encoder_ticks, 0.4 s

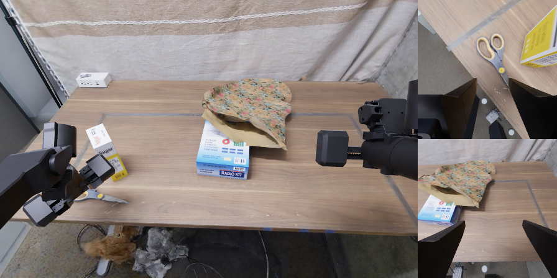R joints -1 71 73 -43 0 1, 359 -253 270, 76 0 -65, -2 -100 -2, 86. L joints 14 88 63 -43 -13 -34, 328 370 105, 31 30 -90, 77 -64 5, 46. Camera 47 18 614, 69 4 -73, 3 -100 -2
2042,2859,2881,1561,2045,2060,86,2206,3051,2765,1563,1906,1658,46

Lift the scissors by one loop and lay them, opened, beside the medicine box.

2042,2859,2881,1561,2045,2060,86,2327,3203,2879,1551,1956,1667,23
